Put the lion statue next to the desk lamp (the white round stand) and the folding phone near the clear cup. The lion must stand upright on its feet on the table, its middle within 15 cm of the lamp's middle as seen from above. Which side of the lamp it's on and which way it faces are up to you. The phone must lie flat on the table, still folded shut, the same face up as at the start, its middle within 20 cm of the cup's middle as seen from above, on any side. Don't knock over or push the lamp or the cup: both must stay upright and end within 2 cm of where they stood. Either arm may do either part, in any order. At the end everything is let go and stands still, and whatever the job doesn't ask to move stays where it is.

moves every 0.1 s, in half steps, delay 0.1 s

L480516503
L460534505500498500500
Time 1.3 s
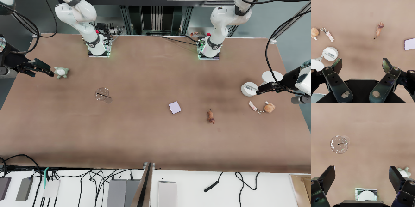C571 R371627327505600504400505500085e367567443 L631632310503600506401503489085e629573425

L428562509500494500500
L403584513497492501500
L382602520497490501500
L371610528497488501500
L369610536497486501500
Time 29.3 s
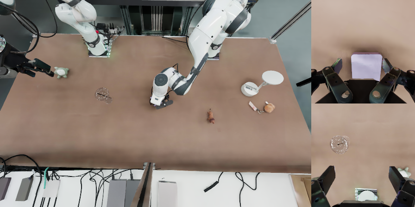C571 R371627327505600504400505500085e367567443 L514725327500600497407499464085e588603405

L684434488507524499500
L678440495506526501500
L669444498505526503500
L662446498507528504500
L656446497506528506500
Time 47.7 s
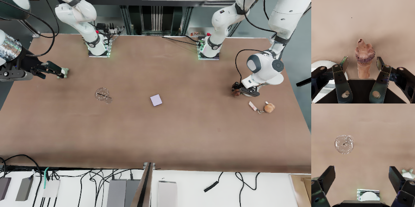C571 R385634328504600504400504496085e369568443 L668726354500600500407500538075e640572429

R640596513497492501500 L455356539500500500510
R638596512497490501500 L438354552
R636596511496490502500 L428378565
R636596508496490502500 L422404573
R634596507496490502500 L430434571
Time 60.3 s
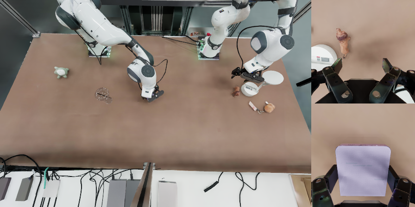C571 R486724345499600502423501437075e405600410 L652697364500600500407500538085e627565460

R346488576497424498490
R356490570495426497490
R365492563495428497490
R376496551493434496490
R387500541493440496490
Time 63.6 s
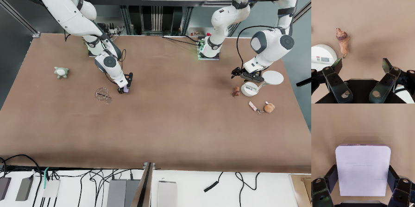C571 R436734363499600500485500401075e382581417 L652697364500600500407500538085e627565460

R506504494
hold
hold
hold
hold
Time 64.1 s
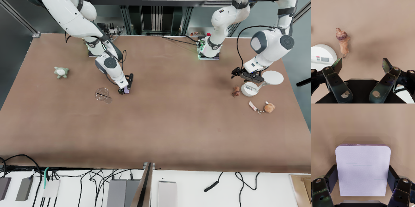C571 R437735362500600500486500401075e383582416 L652697364500600500407500538085e627565460

hold
R498498499500498500514
R498498499500498500510
R498498499500500500510
R498498499500500500508
hold
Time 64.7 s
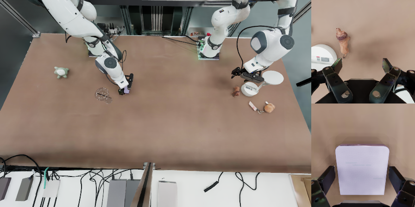C571 R437735361500600500486500401085e383582416 L652697364500600500407500538085e627565460

R497500505
R497500505
R497500505
R497500505
R497500505
R497500505
R496478507
R496456507
R492422514
R487390523
R480374535
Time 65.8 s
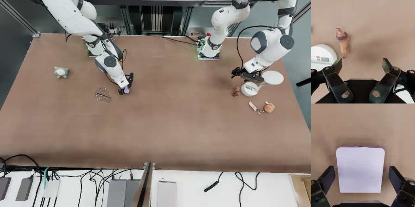C571 R439729360501600499487499401085e382579421 L652697364500600500407500538085e627565460

R473370544
R468386553
R467402555
R470424549
R471440543
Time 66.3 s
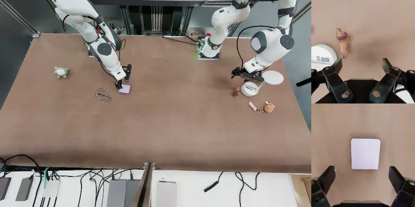C571 R437709364500600499488499401085e379571436 L652697364500600500407500538085e627565460

R476464535
R481480526
R485492522
R488496521505504499500
R491496520505504499500
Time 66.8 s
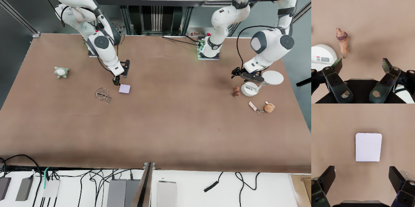C571 R436705366499600498488498401085e379568444 L652697364500600500407500538085e627565460

R492494518505504499500
R492494518
R492494518
R492494518
R492494518
R492494518
R492494514
R492492509
R494494506
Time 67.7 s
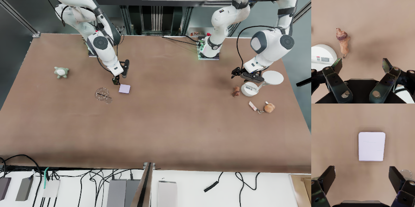C571 R435705368500600500486500401085e378568444 L652697364500600500407500538085e627565460

R497496505
R498496503
hold
hold
hold
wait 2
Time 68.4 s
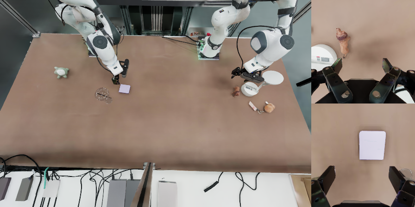C571 R435705368500600500486500401085e378568445 L652697364500600500407500538085e627565460

hold
hold
hold
hold
hold
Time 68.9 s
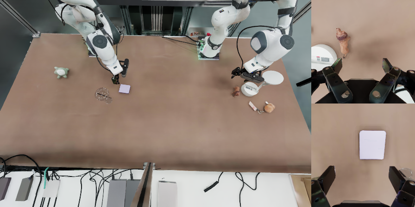C571 R434704368500600500486500401085e378568446 L652697364500600500407500538085e627565460

hold
hold
hold
hold
hold
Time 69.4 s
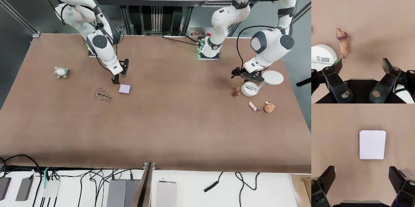C571 R434704368500600500486500401085e378568446 L652697364500600500407500538085e627565460

done
